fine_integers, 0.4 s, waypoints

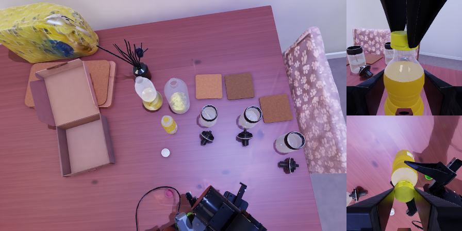R 199 -66 201, 2 3 -100, -88 48 0, 31. L 203 -70 140, 48 -88 -1, -88 -48 0, 53. Camera 298 -5 851, 25 12 -96, 1 -99 -12
19868,-6633,20071,-15868,26733,299,3125,20261,-6975,14023,15723,-9340,15621,5284

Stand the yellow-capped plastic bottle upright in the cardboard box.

19854,-6629,19019,-8641,30199,230,0,20317,-6965,14231,15675,-9290,15721,1206
